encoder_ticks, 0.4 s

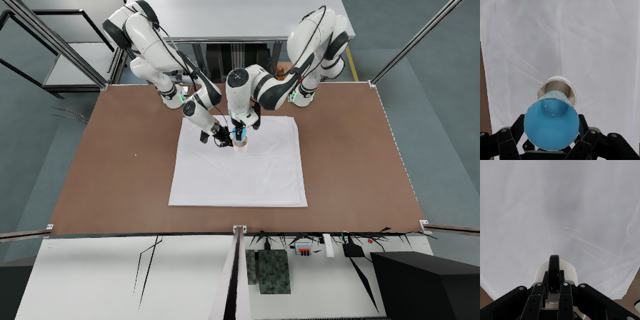R joints 27 16 15 -116 28 147 114, 470 -44 196, 2 44 -90, -100 7 1, 18. L joints -40 28 -11 -73 5 100 -138, 473 13 320, 0 0 -100, 100 -7 0, 78. Camera 871 19 1034, -32 -1 -95, 1 100 -1
2356,2230,2219,729,2371,3723,3346,18,1588,2366,1921,1212,2108,3189,482,78

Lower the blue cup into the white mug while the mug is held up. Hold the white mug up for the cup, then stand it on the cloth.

2352,2226,2223,723,2372,3723,3344,0,1589,2364,1921,1209,2107,3189,484,38
